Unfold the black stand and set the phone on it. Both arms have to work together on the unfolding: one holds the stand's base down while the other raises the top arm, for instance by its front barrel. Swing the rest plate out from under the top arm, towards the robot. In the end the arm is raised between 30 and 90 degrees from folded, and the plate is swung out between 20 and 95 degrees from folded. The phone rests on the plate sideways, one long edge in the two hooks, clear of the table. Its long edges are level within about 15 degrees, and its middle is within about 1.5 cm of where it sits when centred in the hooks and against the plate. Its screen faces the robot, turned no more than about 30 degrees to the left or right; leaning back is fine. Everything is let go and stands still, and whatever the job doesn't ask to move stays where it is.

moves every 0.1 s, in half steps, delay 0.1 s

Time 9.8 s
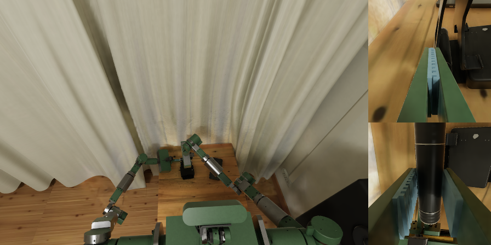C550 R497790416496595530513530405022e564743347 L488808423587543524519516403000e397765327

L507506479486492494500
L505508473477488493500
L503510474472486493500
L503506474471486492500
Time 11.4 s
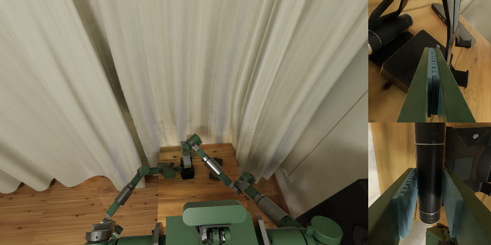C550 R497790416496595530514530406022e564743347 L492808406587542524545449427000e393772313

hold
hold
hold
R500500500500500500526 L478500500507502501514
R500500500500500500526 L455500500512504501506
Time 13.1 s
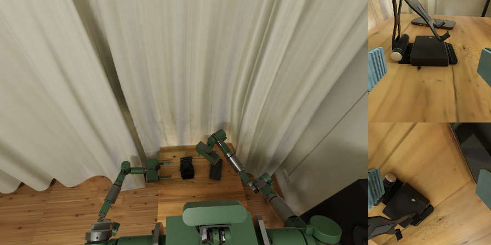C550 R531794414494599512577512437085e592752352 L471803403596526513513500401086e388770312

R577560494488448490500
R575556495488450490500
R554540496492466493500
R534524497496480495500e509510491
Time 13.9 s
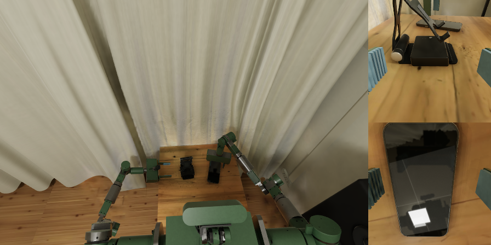C550 R551809412500600500597500477085e604755351 L471802403596526513513500401086e388770312

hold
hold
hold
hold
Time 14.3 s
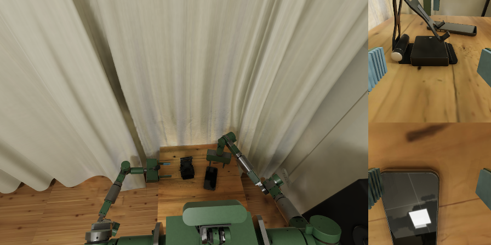C550 R551809412500600500597500477085e604755351 L471802403596526513513500401086e388770312

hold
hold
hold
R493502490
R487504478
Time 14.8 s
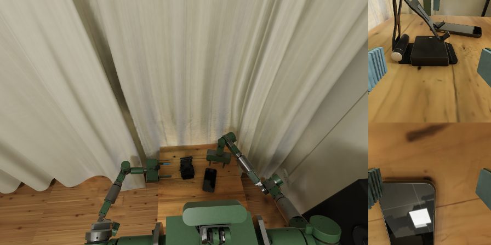C550 R551809412500600500597500477085e604756351 L471802403596526513513500401086e388770312

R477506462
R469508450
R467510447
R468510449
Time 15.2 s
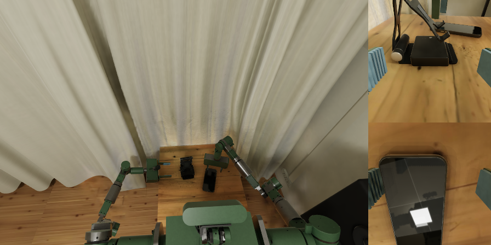C550 R545810403500600500597500477085e603759347 L471802403596526513513500401086e388770312

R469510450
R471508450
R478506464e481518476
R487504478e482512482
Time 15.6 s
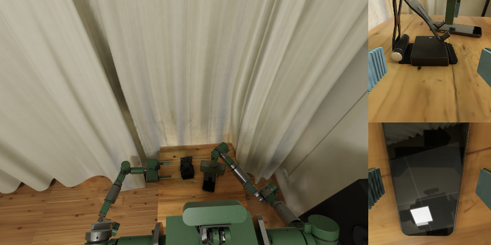C550 R539812393500600500597500477085e600763342 L471802403596526513513500401086e388770312

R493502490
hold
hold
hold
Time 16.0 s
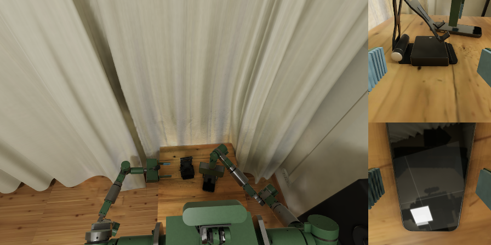C550 R537812391500600500597500477085e598765340 L471802403596526513513500401086e388770312

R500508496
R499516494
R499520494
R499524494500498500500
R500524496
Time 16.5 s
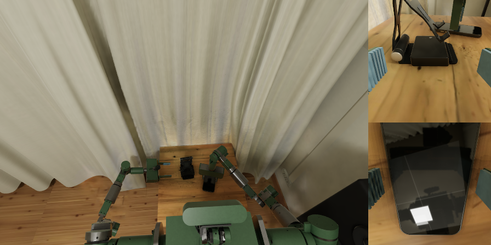C550 R537816390500600500597500477085e598766338 L471802403596526513513500401086e388770312

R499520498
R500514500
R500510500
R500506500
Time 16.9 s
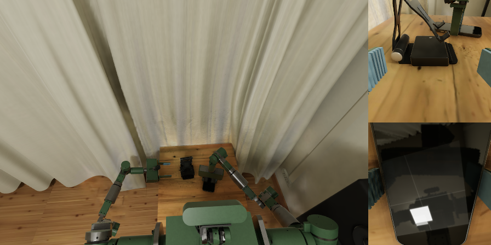C550 R537819389500600500597500477085e599767337 L471802403596526513513500401086e388770312

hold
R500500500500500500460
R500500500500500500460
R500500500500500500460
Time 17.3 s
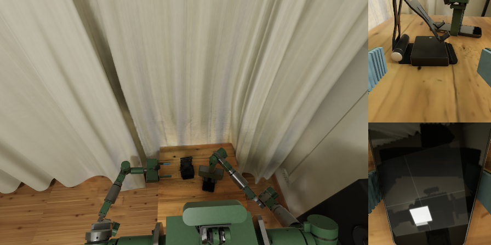C550 R537820389500600500597500477080e599767337 L471802403596526513513500401086e388770312

R500500500500500500460
R500500500500500500460
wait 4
R500486500
R500472500
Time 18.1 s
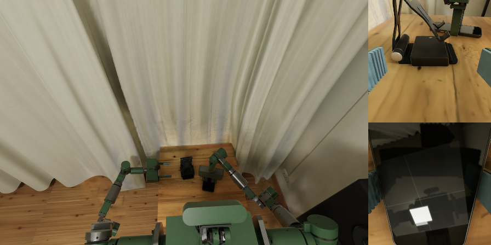C550 R537820389500600500597500477080e599767337 L471802403596526513513500401086e388770312

R493454504504508505490
R484438508512514510490
R473436513520526519490
R465438515528536526490
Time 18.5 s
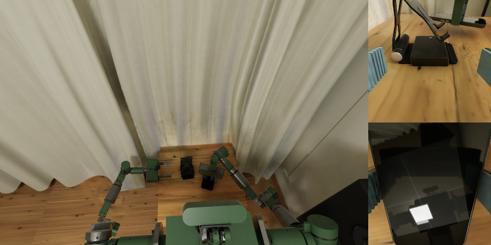C550 R535809390494600506595507470080e599768336 L471802403596526513513500401086e388770312

R459442516529536528490
R456444515529536528490
R460454515529538528490e478530442
R461464512529536528490e477532434
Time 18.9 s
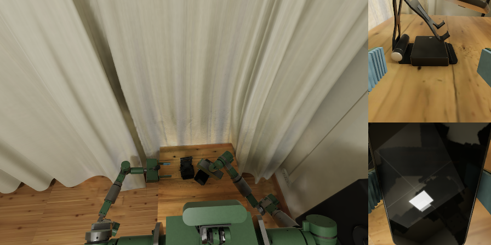C550 R526796394480592533579535449080e598772328 L471802403596526513513500401086e388770312

R463472511528536526490
R463472511528536526490
R461474512529536528490
R460476513529538528490
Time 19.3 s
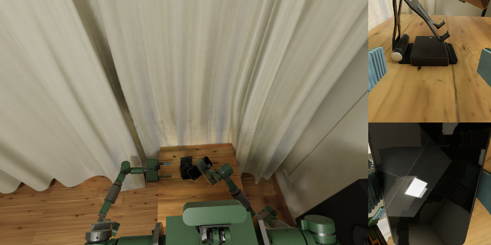C550 R518789398475577559552562441080e593778314 L471802403596526513513500401086e388770312

R461480512528536526490
R461482512528536526490
R456490515524528522490
R450498516517520516490
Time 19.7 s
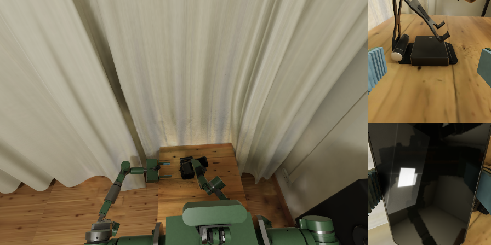C550 R510785401481557580521582446080e585780301 L471802403596526513513500401086e388770312

R453512518512516510490
R454520520508510507490
R468518516504506505490
R478510511504504503490
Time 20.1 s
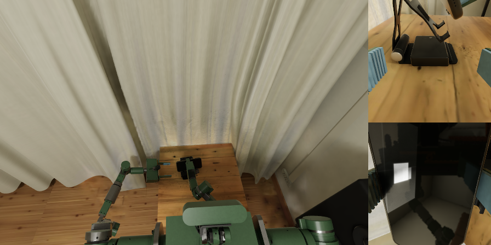C550 R501789405486550586509587451080e577779298 L471802403596526513513500401086e388770312

R489504505e504498518
Re511500517
hold
hold
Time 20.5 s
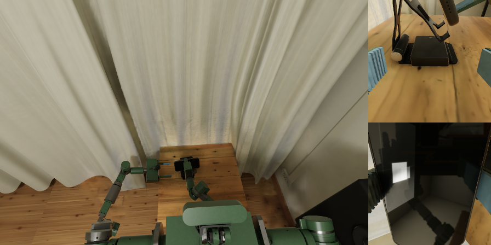C550 R498790406487548587508588452080e576778300 L471802403596526513513500401086e388770312

hold
hold
hold
R501506502
R500512504
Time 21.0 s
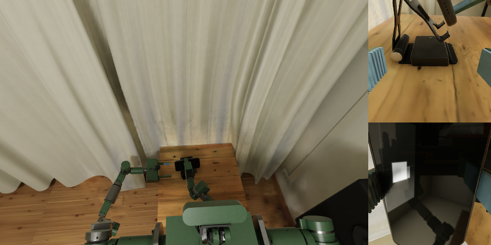C550 R498790406487548587508588452080e576778300 L471802403596526513513500401086e388770312

R499520507
R500526509e513500518
R499524507e517500521
R501520506
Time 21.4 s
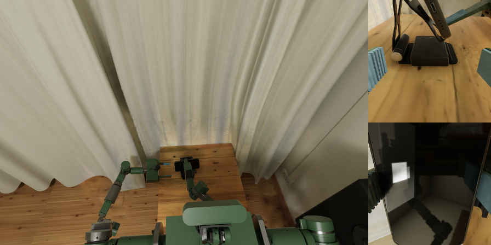C550 R498795407487548587508588452080e577778302 L471802403596526513513500401086e388770312

R503518501
R500514496
R501510493
R502508495
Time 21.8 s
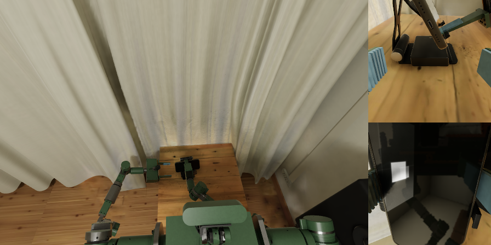C550 R498798407487548587508588453080e579778303 L471802403596526513513500401086e388770312

R502504499e511500513
Re509500514
hold
hold
